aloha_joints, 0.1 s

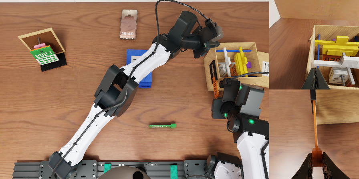R joints -13 51 27 -33 -9 -11, 237 -283 105, 55 1 -83, 1 -100 -1, 12. L joints -43 154 134 -4 41 17, 445 -285 150, 8 -95 -31, -100 -8 1, 0. Camera 3 20 883, 34 0 -94, 0 -100 0
[-0.749, 2.682, 2.330, -0.063, 0.719, 0.291, 0.00, -0.233, 0.887, 0.466, -0.572, -0.162, -0.197, 0.13]

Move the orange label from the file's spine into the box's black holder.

[-0.747, 2.705, 2.307, -0.083, 0.714, 0.293, 0.00, -0.222, 0.924, 0.478, -0.546, -0.157, -0.190, 0.10]
